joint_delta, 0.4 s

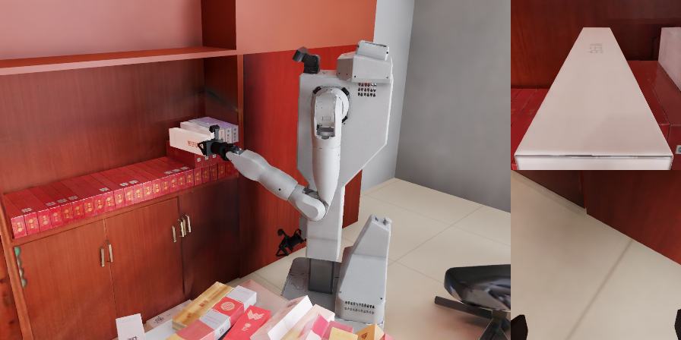R joints -3 -7 -2 7 -4 38 9, 291 -317 -237, 74 1 -67, 1 -100 0, 89. L joints -2 0 -4 -121 -3 29 28, 589 79 520, 86 -51 -2, -51 -86 -3, 43. Torso joints -385. Base. Camera -185 1995 1138, 24 -91 -34, -97 -26 0

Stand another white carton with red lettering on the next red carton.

R500500500500500500500499 L510519479512540488470493 B500500500
